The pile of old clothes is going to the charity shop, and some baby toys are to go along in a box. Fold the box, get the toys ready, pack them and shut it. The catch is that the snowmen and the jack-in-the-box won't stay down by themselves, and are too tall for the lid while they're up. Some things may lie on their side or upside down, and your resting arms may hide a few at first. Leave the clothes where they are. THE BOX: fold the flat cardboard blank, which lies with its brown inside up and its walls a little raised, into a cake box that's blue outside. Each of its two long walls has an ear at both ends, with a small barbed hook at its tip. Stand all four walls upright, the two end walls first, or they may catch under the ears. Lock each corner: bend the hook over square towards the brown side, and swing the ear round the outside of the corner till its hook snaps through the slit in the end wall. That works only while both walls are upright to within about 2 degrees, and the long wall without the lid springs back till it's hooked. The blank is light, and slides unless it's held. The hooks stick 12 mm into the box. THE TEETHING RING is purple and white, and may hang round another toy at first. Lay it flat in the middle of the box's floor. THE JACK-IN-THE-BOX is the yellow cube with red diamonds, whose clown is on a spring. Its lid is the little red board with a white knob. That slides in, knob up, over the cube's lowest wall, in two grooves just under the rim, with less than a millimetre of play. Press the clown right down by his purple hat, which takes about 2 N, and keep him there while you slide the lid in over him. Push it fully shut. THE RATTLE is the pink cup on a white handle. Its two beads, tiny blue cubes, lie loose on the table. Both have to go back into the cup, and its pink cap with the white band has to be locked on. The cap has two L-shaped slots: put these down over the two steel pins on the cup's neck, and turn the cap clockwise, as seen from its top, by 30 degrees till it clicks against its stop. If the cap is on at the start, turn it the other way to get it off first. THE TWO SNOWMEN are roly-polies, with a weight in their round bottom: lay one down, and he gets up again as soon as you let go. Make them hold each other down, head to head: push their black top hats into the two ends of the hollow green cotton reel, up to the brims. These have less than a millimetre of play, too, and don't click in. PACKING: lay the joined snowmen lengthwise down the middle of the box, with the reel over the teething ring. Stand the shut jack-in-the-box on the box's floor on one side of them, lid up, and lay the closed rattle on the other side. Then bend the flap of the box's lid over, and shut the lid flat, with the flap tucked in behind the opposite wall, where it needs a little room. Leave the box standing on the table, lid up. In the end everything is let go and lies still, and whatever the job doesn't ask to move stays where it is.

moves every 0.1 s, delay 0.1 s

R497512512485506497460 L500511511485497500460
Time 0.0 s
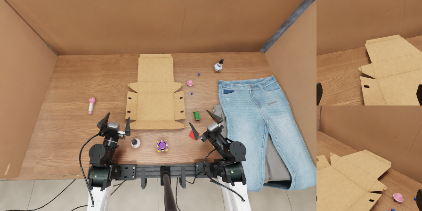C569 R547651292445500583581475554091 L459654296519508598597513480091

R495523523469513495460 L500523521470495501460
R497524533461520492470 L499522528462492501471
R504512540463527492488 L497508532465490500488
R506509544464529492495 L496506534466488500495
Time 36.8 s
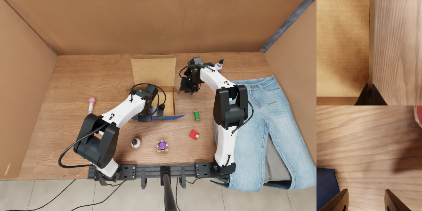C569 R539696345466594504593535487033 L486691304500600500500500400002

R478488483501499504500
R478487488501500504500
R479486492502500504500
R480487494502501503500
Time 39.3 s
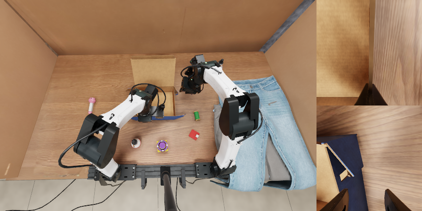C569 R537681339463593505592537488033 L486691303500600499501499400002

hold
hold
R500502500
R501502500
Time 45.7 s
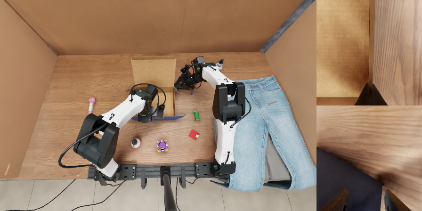C569 R529693352429570501570571500033 L486691303500600499500499400002

R497501493
R497501494
R497500495
R497500496
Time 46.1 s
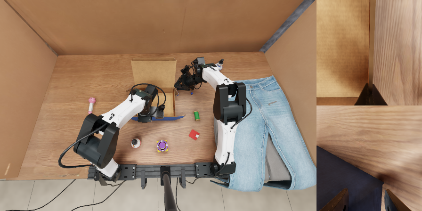C569 R529693351429571502571571500033 L486691303500600498500498400002

R497501497 L500500502
R497501497
R496501497
R496501497
R497501497
R497501497
R496501497
R496501497
R496501497 L500500502
R497501497
R497501497
R499500503 L500500502
R501500509 L500500502
R511500511500500495500 L500500502
R520503513501500489500 L500500502
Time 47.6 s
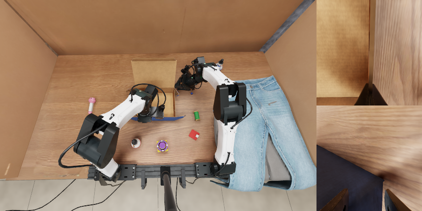C569 R529691350431572500572569500033 L486691303500600498499498400002

R528509506501503481500
R534513500502506476500
R534514488502510472500
R532508481502515471500
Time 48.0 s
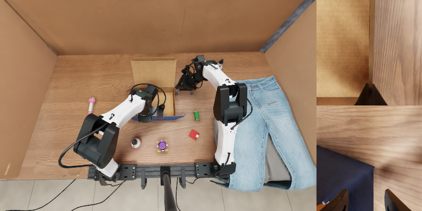C569 R534693345443582497582557498033 L486691303501600499501499400002

R522502488503515476500
R516500498504514482500
R510502508505513487500
R505503511504511491500
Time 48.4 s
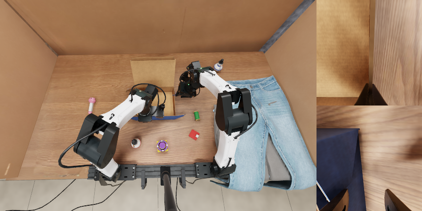C569 R533693336457590499590543493033 L486691303501600499502499400002

R501502513504509493500
R500500515505508495500
R501498517506507496500
R501498516506507497500
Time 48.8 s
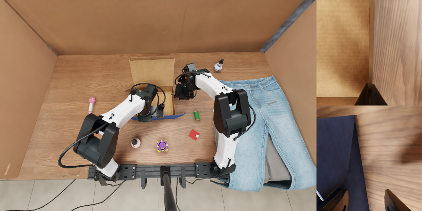C569 R530694334461592499592539490033 L486691304501600500503500400002

R501497516506506498500
R501497516505505499500
R501497516505505500500
R501497516505505501500
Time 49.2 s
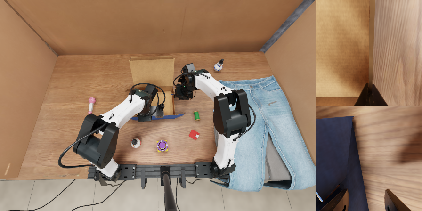C569 R530694334463593500592537489033 L486691304500600500503500400002

R501497516505504501500
R501497516505504501500
R501497515505504501500
R502497512503503500500
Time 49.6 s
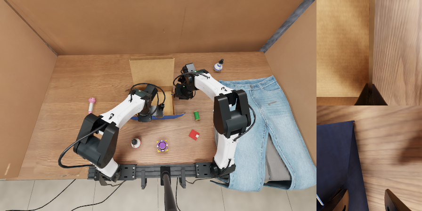C569 R530694336463593503592538488033 L485691304500600500503500400002

R503498508502502500500
R503498507
R503498507
R503498507
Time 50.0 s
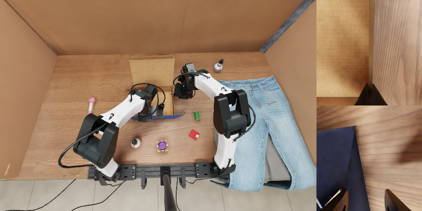C569 R530694337463593504592538487033 L485691304500600500503500400002

R502498506
R502498505
R501498504
R500499503
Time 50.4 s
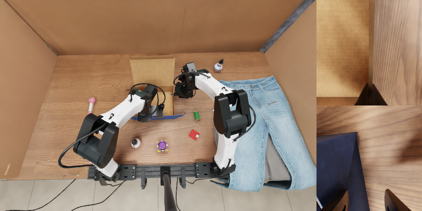C569 R530694338463593505592538487033 L485691304500600500501500400002

hold
hold
R499501498
R499501498
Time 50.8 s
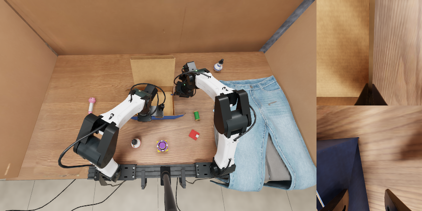C569 R531693339463593506592538487033 L485691304500600500501500400002

R499501498
R499501498
R499501498
R499501498
R499501498
R510490497
R522479495
R523473474496507498500
R519468456495513496500
R519473439488525491500 L497500502500496500498
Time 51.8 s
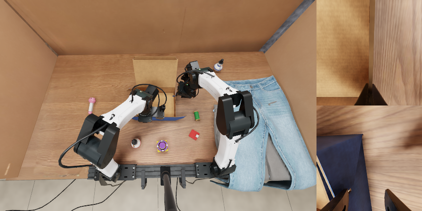C569 R534686333461592505591539483033 L486691303500600499497499400002

R520486431481534487500 L497500502500496500498
R523500433474542483500 L497500502500496500498
R528506438472547480500 L497500502500496500498
R528510463476544480500 L497500502500496500498
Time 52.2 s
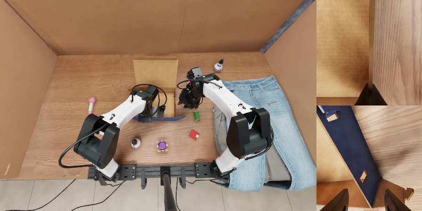C569 R535680313467594494582525448033 L486691303500600499497499400002

R526512482480539480500 L498500502500496500498
R523523493487527484500 L499500501500497500498
R520533498493516487500
R519536497495509489500
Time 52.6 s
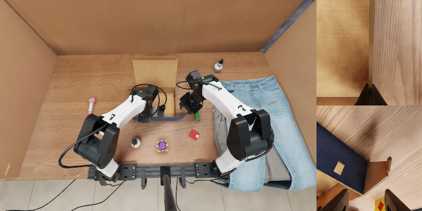C569 R536682310471595489565511424033 L487691303500600499498499400002

R521536490494506489500
R521530487494504489500
R521523487494503489500
R521519488495503489500
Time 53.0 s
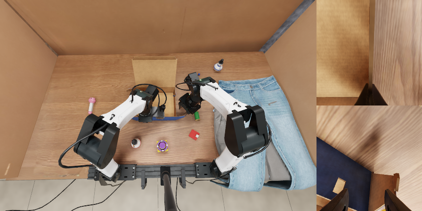C569 R536686310471595489563510423033 L487691303501600499499499400002

R521518489495503489500
R521518489495502489500
R521518489495502489500
R518515491496502491500
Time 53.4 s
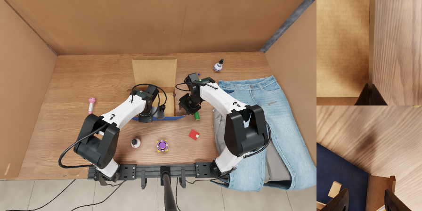C569 R537688309475596487562506422033 L487691303501600499500499400002

R513509494498501493500
R509504497499501495500
R505502499
R503501500
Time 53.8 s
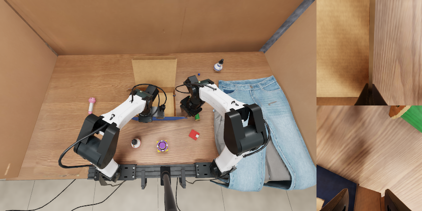C569 R540691308480597486562501421033 L487691303501600499500499400002

hold
hold
hold
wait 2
R496491505500500501511
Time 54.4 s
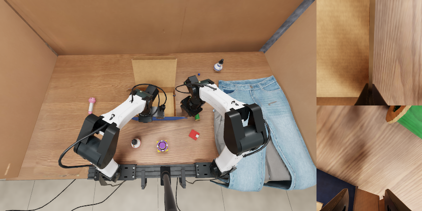C569 R541691308481597486562500421033 L487691303501600499500499400002

R493482510500500501511
R494473512502501502505
R495468513505501502500
R498476506505505502500
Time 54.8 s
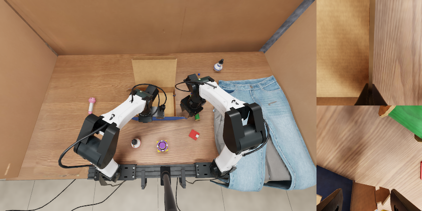C569 R541687307483596480561495421044 L487691303501600499500499400002

R499482505507508503500
R500485504507510503500
R501488500506511503500
R500491499505509502500
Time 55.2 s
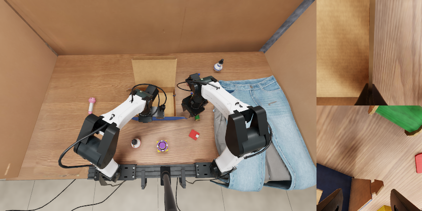C569 R542686306482597483555496416044 L487691303501600499500499400002

R499491499504509503500
R499491499505509503500
R498491501505507503500
R497489503505504503500
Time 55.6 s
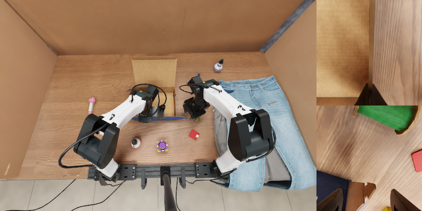C569 R544687303481597485547495412044 L487691303501600499500499400002

R496489505505502503500
R495489505505501503500
R495489506505501503500
R496489506505501503500
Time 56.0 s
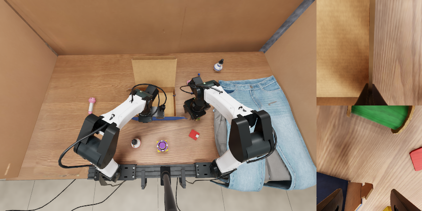C569 R544686304481597485546496411044 L487691303501600499500499400002

R496491505504500503500
R497494503503500502500
R498497502
hold
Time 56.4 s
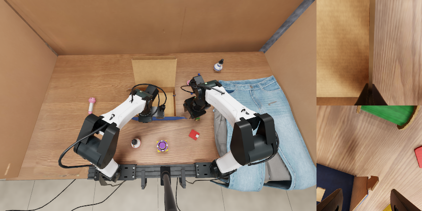C569 R543684305478597489545500411044 L487691303501600499500499400002

hold
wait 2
R500504496500509500500
R500508492500517500500
R501513490498518500500
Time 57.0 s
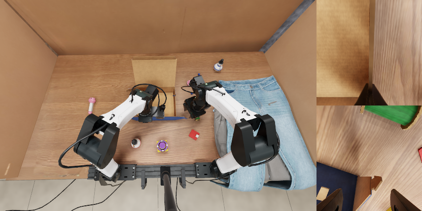C569 R543685305477597493540503408044 L487691303501600499500499400002

R501515492497514500500
R500516496497509500500
R500516497497505499500
R500512498497502499500
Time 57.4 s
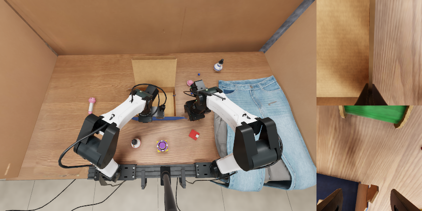C569 R543688304475597496529504404044 L487691303501600499500499400002

R501510496496501499500
R501509495496500499500
R501509495496500499500
R501509496496500499500
R501510495496500499500
R501509496497500499500
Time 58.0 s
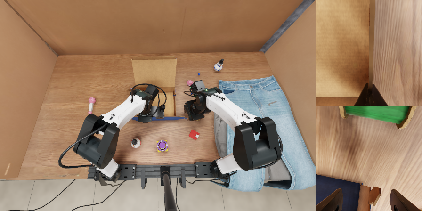C569 R542689304475597495528502404044 L487691303501600499500499400002

R501506497
R500502499
hold
hold
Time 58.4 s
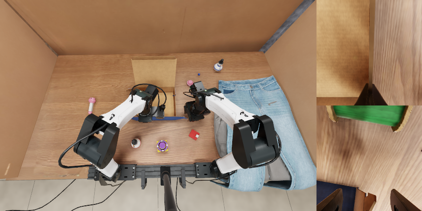C569 R543691303476597494528501404044 L486691303501600499500499400002

R501499499500511500500
R503498497500523500500
R504494495499532500500
R505488496501536500500
R504486500502532500500
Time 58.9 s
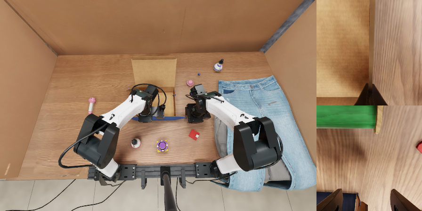C569 R543692301475597498503499400044 L486691303501600499500499400002

R504488500501527499500
R503491502502517499500
R503493503503510499500
R503493503503505499500
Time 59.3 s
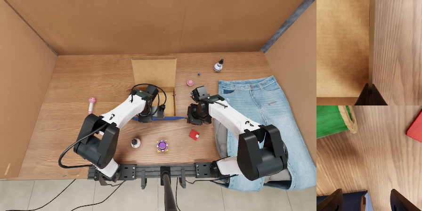C569 R544691300475597502482497402044 L486691303501600499500499400002

R503493503503503499500
R502492503504501499500
R502492503504501498500
R502494503503500499500
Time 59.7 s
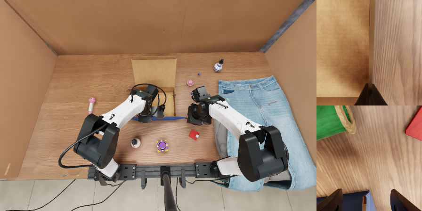C569 R544690301475597504480499402044 L486691303501600499500499400002

R501497502
hold
hold
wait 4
R500499500500500500460
